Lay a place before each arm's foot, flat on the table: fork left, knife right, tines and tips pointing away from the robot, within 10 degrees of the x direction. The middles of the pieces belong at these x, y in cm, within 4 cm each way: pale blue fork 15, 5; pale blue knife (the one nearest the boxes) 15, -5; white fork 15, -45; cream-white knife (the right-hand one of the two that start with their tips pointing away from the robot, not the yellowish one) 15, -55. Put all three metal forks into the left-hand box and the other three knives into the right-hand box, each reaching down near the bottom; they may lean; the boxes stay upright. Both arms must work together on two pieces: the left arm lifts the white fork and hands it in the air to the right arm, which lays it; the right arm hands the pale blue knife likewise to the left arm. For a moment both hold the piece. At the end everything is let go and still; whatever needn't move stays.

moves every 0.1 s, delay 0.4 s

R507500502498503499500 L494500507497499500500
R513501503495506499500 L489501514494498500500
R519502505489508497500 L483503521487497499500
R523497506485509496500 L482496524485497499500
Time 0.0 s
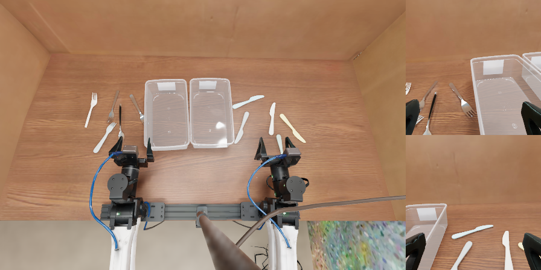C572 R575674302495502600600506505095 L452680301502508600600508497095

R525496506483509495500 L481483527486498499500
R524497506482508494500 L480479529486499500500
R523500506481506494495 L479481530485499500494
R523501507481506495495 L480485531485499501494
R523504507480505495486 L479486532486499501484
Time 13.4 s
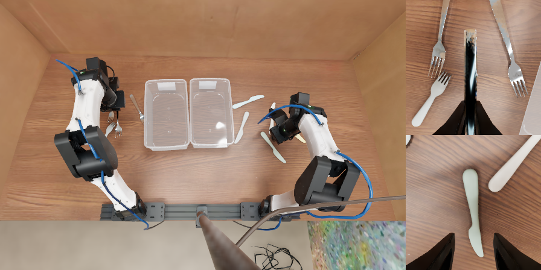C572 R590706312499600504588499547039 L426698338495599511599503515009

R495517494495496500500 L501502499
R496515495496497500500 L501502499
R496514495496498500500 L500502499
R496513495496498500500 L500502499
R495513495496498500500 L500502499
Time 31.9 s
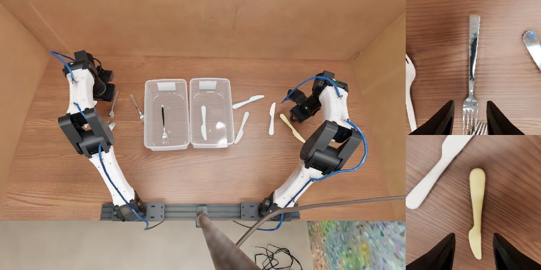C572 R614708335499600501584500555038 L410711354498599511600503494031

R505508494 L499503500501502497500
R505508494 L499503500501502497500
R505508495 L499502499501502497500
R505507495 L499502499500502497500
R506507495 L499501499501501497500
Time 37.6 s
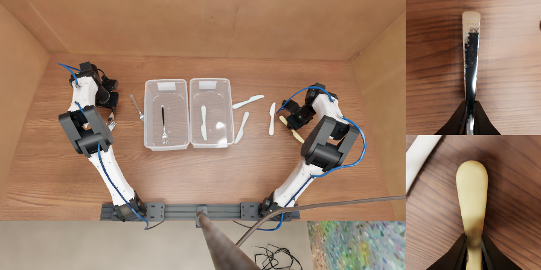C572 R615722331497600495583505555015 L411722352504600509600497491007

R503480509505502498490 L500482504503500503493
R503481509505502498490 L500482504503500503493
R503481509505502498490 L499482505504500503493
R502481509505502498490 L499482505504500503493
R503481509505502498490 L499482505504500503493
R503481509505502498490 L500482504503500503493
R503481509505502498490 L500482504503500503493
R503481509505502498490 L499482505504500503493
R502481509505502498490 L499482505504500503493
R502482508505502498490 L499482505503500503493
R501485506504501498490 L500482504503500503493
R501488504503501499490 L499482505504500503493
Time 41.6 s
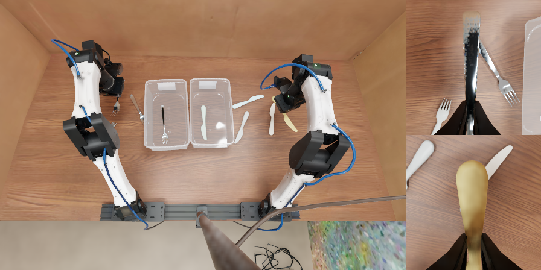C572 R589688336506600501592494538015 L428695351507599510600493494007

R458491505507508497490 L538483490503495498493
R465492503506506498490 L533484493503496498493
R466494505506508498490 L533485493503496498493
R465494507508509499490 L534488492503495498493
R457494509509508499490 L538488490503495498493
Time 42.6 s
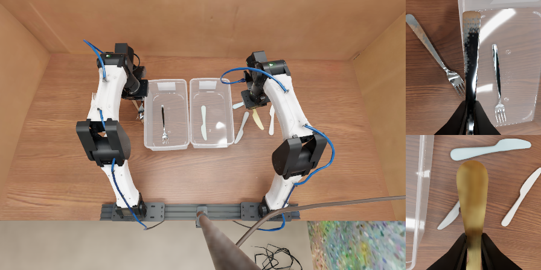C572 R558685338510599510596488525015 L455692347512599509599488497007

R467518504499508498490 L530497491503496498493
R466521505498508498490 L530502491503495497493
R458522505498508498490 L532506489502495497493
R466520504498506498490 L526502489501496497493
R475529503498507497490 L522506490502496497493
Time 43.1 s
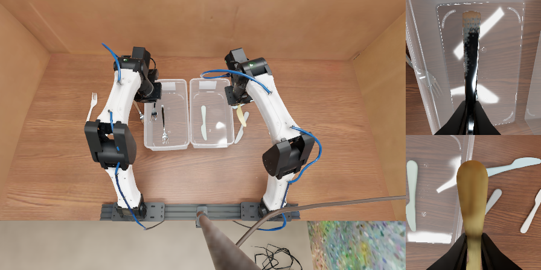C572 R545682341510598516598487517015 L466695346514599510599486499007

R481538503498508497490 L520511492503495497493
R480548502497508496490 L521519490501495497493
R484543500497505496490 L517511489500496498493
R492549495494504494490 L514513491501497498493
R498552496493504493490 L510520493501497498493
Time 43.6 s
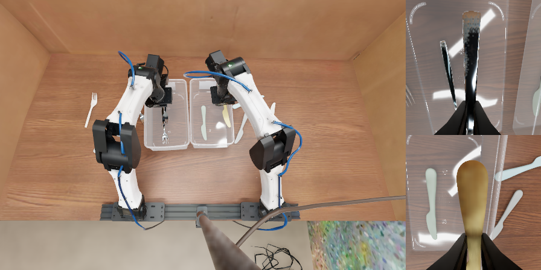C572 R533687342511598515599488509015 L475702344516598512599483502007

R499558496492504493490 L509526491500497498493
R500553494492503493490 L509521490499497498493
R500548493492502493490 L507520490498498498493
R499541494493501494490 L506520491498498499493
R498539495493500494490 L505520491
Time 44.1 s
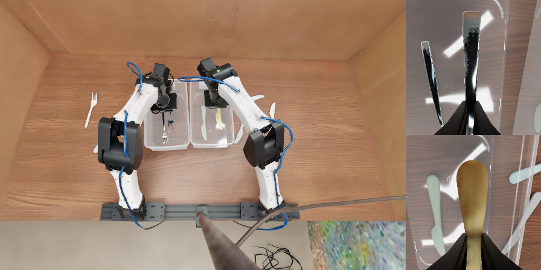C572 R529701344514598511599486503015 L479711344519597514598481504007

R497536496494499495490 L504520490497498500493
R497530497496499496490 L504517490497498500493
R496524498497499497490 L504515491
R496522498498499497490 L504514491
R496524498497499497490 L504514491
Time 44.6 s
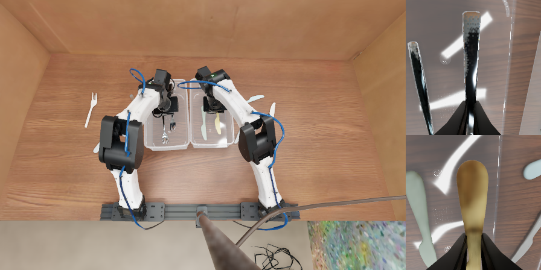C572 R530713342519598502598481502015 L480717344520597516598479505007

R496524498497499497490 L504514491
R496524498497499497490 L504514491
R496522498498499497490 L504513491
R496518499 L504511490
R496516498 L504509490
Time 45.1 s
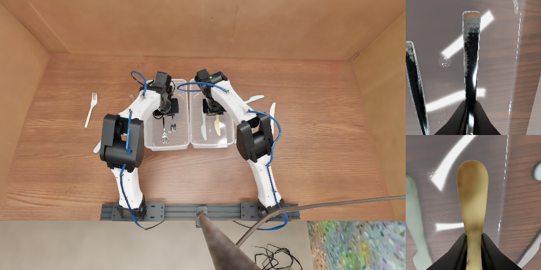C572 R530717342520598500598480502015 L480720344520597515598479506007

R496515498 L504507491
R496515498 L504507491
R496515497 L504507491
R496515497 L505507491
R497515497 L505507491
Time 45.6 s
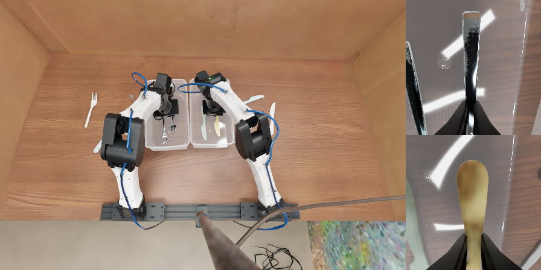C572 R530719343520598500598480502015 L480721343520597515598479506007

R497515497 L504506491
R497515498 L504507492
R497515497499499498490 L504507492
R497515497 L504506492
R497515496498499497490 L504506492
R498515494497499497490 L504506492
R498515495497498497490 L504506492
R498515496498498497490 L504506492
R497515496498498497490 L504505493
R498515495497498497490 L502503495
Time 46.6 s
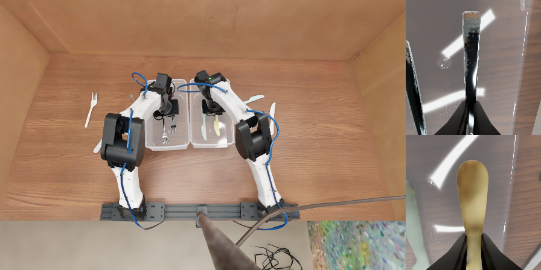C572 R529719343520598501598480501015 L480721343520597515598479506007

R498515495497498497490 L501501498
R498515495498498497490
R498515496498498497490
R498515494497498497490
R498515494497498497490
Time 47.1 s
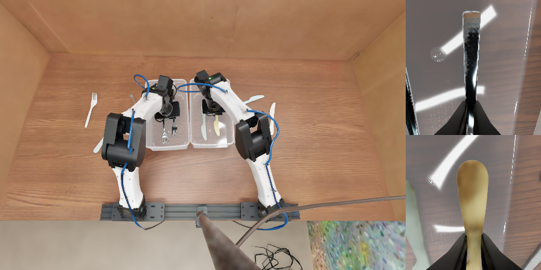C572 R529719343520598501598480501015 L481723341520597513598479507007

R498515495497498497490
R498515495497498497490
R498515495498498497490
R498522496498498497490 L500498501
R498530494497498497490
R499530493497498497490 L500498501
R501527490495498496490 L500498501
R501523490495498496518 L500498501501500499518
R500521491496498496518 L500498501501500500518
R500520491496498496514 L500498500501500500513
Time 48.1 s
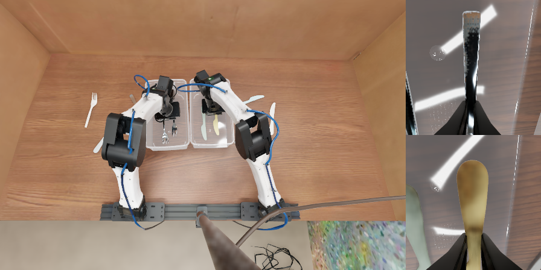C572 R529721344519598503598481501015 L481724341520597513598479507007

R500520491496498496500 L499498500
R500520491496499496500 L499498500
R500520491496498496500 L499498500
R500505491496498496500 L499491500
R500490491497498497500 L499485500
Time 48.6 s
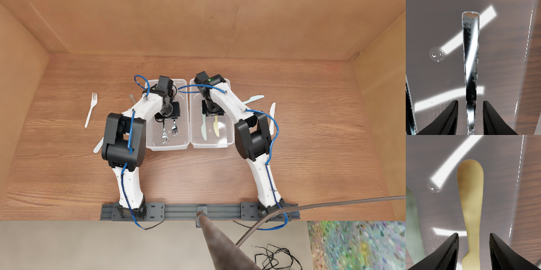C572 R529721344519598503598481501031 L481724341520597513598479507024

R498482494498498498500 L499482501
R495463500506500501500 L500465503501499499500
R494446503512502504500 L500449507502498498500
R495438502514508507500 L499433515503495497500
R497437500513514508500 L497426519504493496500
R504450501510519508500 L488429518503492495500
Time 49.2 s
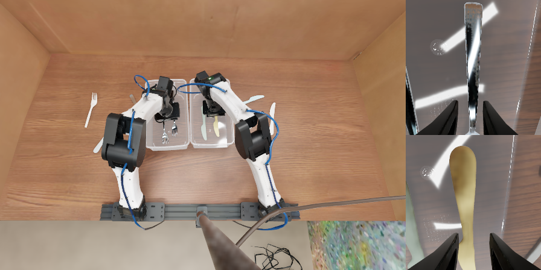C572 R530718342521598499598479502031 L480723338519598508598481508024

R510459506507522508500 L477436517502491495500
R518469512506523508500 L467447517502490495500
R525475517506524508500 L463457516502491495500
R522483514505519506500 L470471512502494496500
R523489514504518506500 L468481511501496496500
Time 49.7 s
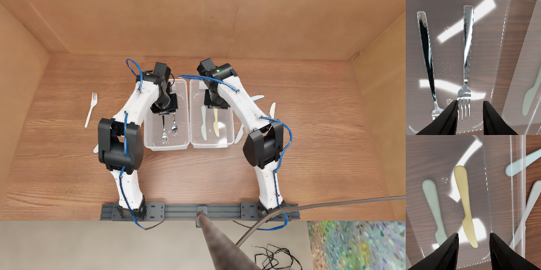C572 R530695343513598512598489484031 L478702339520598503596479516024

R524494515504518506500 L464488509499497496500
R521496513504516505500 L466492510500497496500
R524499515504517505506 L463497511501497496500
R525501518505518505506 L463499509500497496500
R521503515504515505500 L467499508500498496500
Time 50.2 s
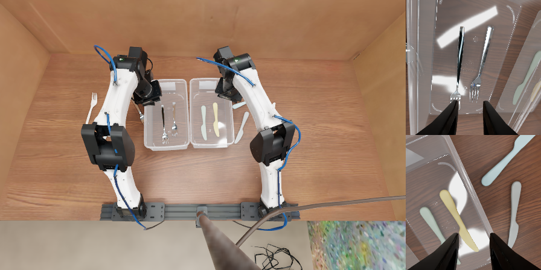C572 R542690350510598514591496458031 L464690342524597505593475528024

R523508515504517504500 L465504509500498496505
R523514515503518504500 L463508510500498496505
R520517511501516504500 L467509509500498496500
R521527509498517503500 L470517509499498496500
R520536509497518503500 L474523509498497496500
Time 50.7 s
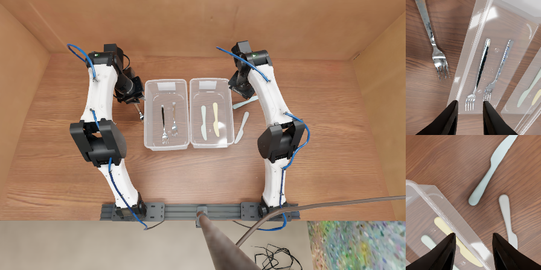C572 R553689357509598518579504439037 L449690344528596505589472536026

R516539507495516503500 L479522508498498496500
R512546503491515502500 L484524507498498496500
R508546501490514501500 L489522508499498496500
R504541502491513501500 L493521509499498497500
R504533503494511501500 L493520508499498497500
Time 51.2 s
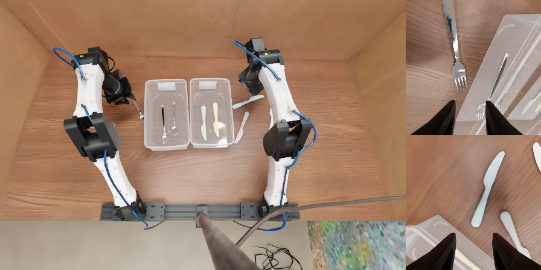C572 R563692362509597522563511423037 L438699346532595502585471543029

R503523503496508501500 L494513506499498497500
R502522501496507500500 L494509506
R500523500495505500500 L494506507
R500525499495504500500 L495506507
R500526499494504500500 L495507506
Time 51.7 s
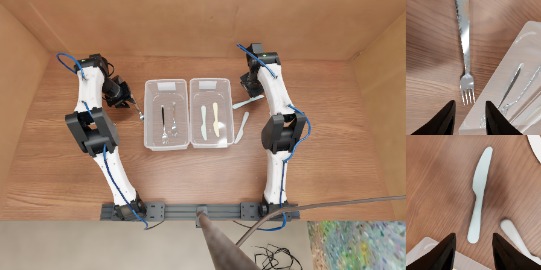C572 R566702363511599513551506414037 L437707347535594498583470546029

R500525499494504500500 L496509504500498499500
R500526499495504500500 L496511503499498498500
R501524499495503500500 L497511501498498498500
R501521497495502500500 L497510500498498498500
R501520498496502500500 L497507501
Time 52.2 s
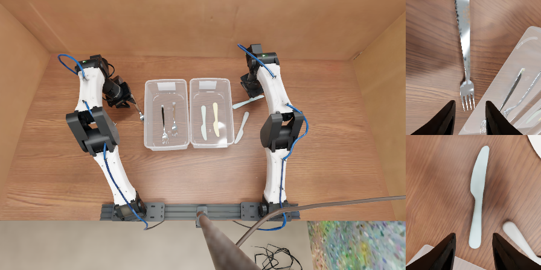C572 R566705364511599510546504412037 L436708349535594500583469546029

R500518498496501500500 L497506501
R500517497496501500500 L497506500
R500517497496501500500 L497506500
R500517498496501500500 L497506500
R500517497496500500500 L497506500
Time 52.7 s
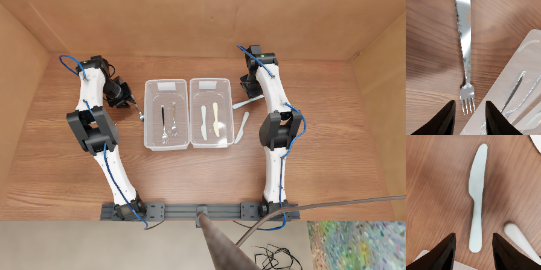C572 R566707364511599509544503410037 L436710349535594499583469547029

R500517498496500500500 L497506500
R500517497496500500500 L497505500
R500517498496500500500 L496505500
R500517497496500500500 L496504500
R500517498496500500500 L497503500
R500517497496500500500 L498502501
R500517498496500500500 L498502501
R500517497496500500500 L498502501
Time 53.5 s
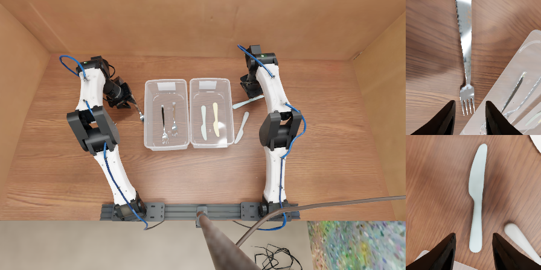C572 R566707364511599509544503410037 L436711349536593499582469548029

R500517498496500500500 L498502501
R500517497496500500500 L498502501
R500517498496500500500 L498501501
R500517497496500500500 L498499501
R500517497496500500500 L499498502
R500517497496500500500 L500498502
R500517497496500500500 L500498502
R500517496496500500500 L500498502
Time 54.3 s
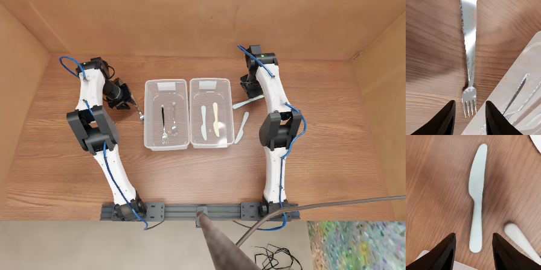C572 R566707364511599509544503410037 L436712348537593498582469548029

R500517496495500500500 L500498502
R500517496495500500500 L500498502
R501526493496501500500 L502504503
R502536490497501500500 L504510504
R503544486495501500500 L508520503
R503534488497502500500 L513530500
R501519495 L514532494496500499500
R500513496 L514529492495501499500
R500509497 L512521492496501499500
R500509497 L509516493497501499500
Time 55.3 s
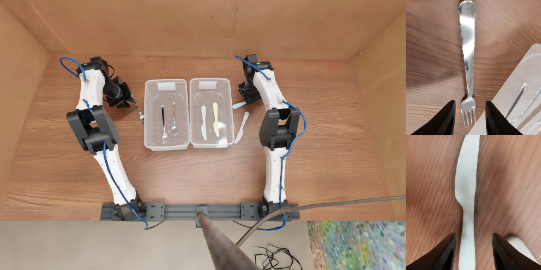C572 R567721361512599505544499410037 L435715352535593503581467548029

R500510497 L508515492496501499500
R500513497 L508516492496501499500
R500516496 L508517492497501499500
R500520495 L507516492497501499500
R500524495 L508517491496501499500
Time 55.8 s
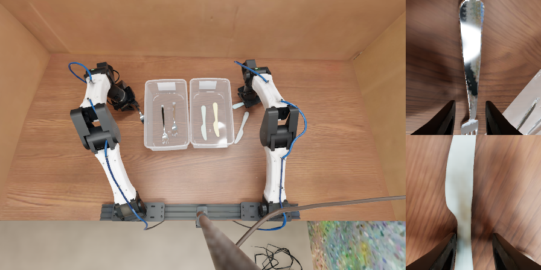C572 R567725361512599506543500410037 L437722352536593502581468549029

R500528495 L508520491496502499500
R500532493497500500500 L508523491496502499500
R500536492496500500500 L508526491496502499500
R500536491495500499500 L508525490496502499500
R501536490494500499500 L508525489496502499500
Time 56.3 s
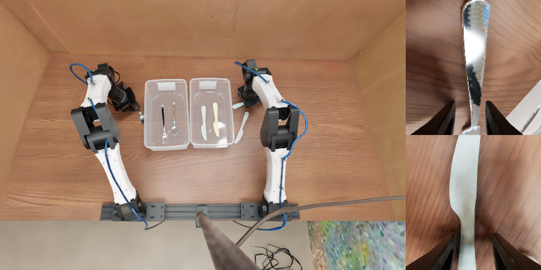C572 R567725362512599508543503410037 L437724352536593503581468549029

R501536489494500499463 L508525489495502500471
R501536489494500499463 L508525489495502500471
R500535488493500500486 L508523486493502499491
R500535487493500500487 L508523486493503500490
R500535487493500500487 L508523486493503500490
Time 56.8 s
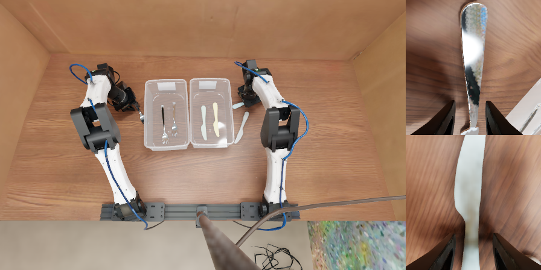C572 R567725363512599511543505410014 L436724353536593506580466549010

R500535487493500500490 L508523486493503500490
R499535487493500500490 L508523486493503500490
R500526487493500500490 L508513486493503500490
R500518487493500500490 L508504486493503500490
R500500488493500500490 L498490486494503500490
R500482489493500500490 L488477485495503501490
R499479498 L484478494500503502490
R499485505 L482483500503503503490
R500494502 L485488498502503503490
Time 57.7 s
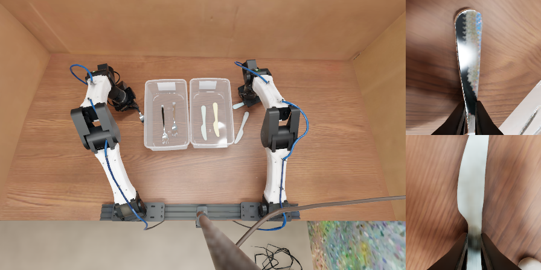C572 R568725361512599508543502410014 L437723351538593501580467550010

R500495500 L489489498502503502490
R500493501 L490491498501503502490
R500493502 L490491498501503502490
R500496501 L492493499501503502490
R500498502 L495497498501503502490
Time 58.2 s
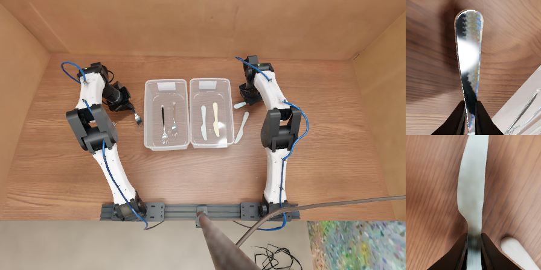C572 R568718360512599505543499410014 L433719349538592500580467551010

L497499498500503502490
L498499497500503502490
L498499497500503502490
L498499497500503502490
L498499497500503502490
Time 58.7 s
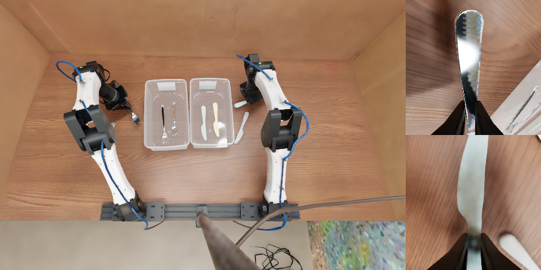C572 R568716361512599505543500409014 L431716349538592501580467551010

L498499497500503502490
R500502499 L498499498500502502490
L499499498
R500502499 L500498498
R500502499 L500498498
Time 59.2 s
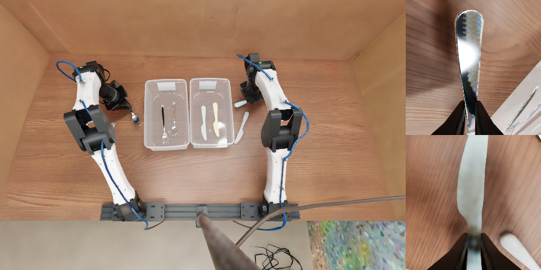C572 R568716361512599506542500409014 L431717349537593500581467550010

R500502499 L500498499
R500502499 L501498499
R500502499 L501498499
L501498499
L501498499
L501498499
R500502499 L501498499
R500502499 L501498499
L501498499
L501498499
L501498499
L501498499
L501498499
R500489499501500500490 L501489499501501500490
R500476499503500500490 L501480499502501500490
R500454501508495500490 L500461502508500502490
R499433505515490501490 L498443506514500503490
R496415504518483500490 L502430506515501504490
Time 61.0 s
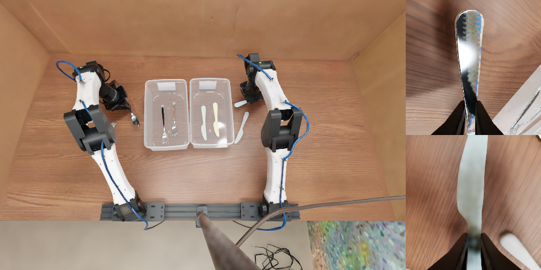C572 R568716361512599505542500409014 L430717348537593499581469549010

R492410502516478499490 L506430504512502503490
R483428496511477499490 L518450501507504503490
R475445494508478498490 L525466503506505504490
R466453492506478499490 L534473500503506505490
R471461495506484500490 L525481499502504504490
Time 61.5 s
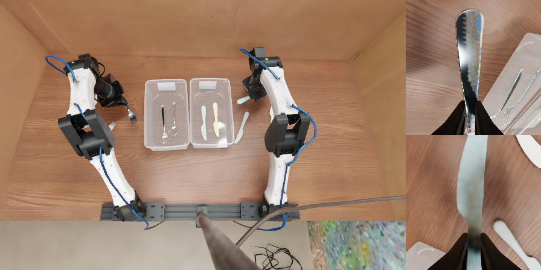C572 R568697360510598517553509416014 L431699346534594506582467546010

R468466494507485501490 L523489496500502504490
R465472490506485501490 L526495494499502505490
R456475485505482500490 L531497492498503505490
R465480486504486500490 L526495496500502504490
R466488485502486500490 L526497497500502504490
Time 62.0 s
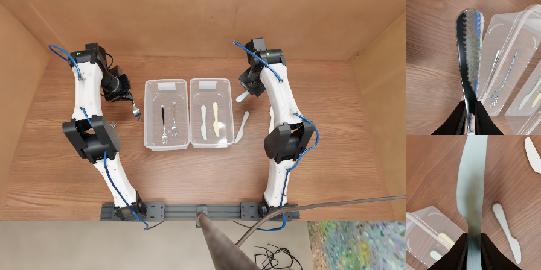C572 R560686357508598520570509430014 L442690346531595506588469537010

R466493485501486500490 L527500496499502505490
R460496483500483500490 L531502494498502506490
R457501483499482500490 L535507494498504507490
R460508484498482499490 L535510494498504507490
R464513486497483499490 L530512495497503507490
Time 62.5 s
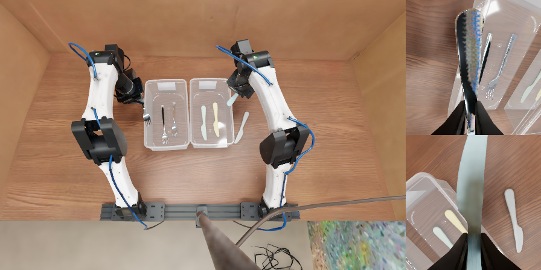C572 R546685352506598521582507443014 L453691342526597499591476532010

R469523488497483498490 L525518496496503507490
R473533490496482498490 L521526497495503508490
R476541488494482497490 L519535497493503508490
R480544490494481497490 L514545497491503509490
R483546491496481498490 L509550497491503509490
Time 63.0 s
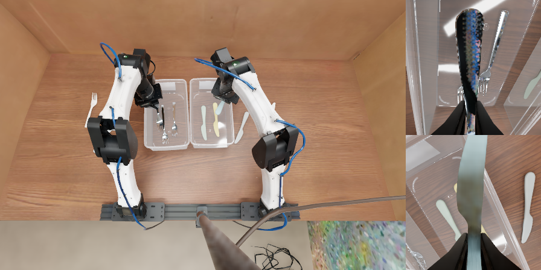C572 R532688346503598519593505462014 L469695339519598492596484523010

R485546492497481499490 L505549498492503509490
R489535491497485499490 L503538498494502507490
R491530492497487499490 L501532499496502506490
R491527495498488500490 L500528500497501505490
R492527495498489500490 L499527500497500504490
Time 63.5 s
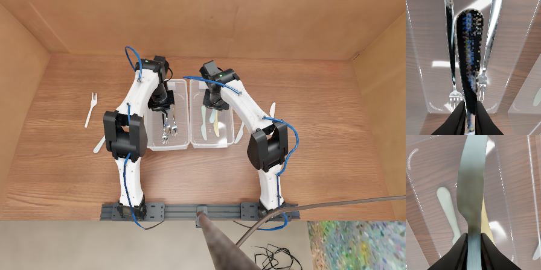C572 R525705344502599516598501482014 L475707337509598484598494516010

R493526494498490499490 L499527498497500503490
R493522494498491499490 L500525498497500503490
R493518495498493500490 L500522498497500503490
R493516495498494500490 L500521499497500503490
R493515495499495500490 L500521498497500502490
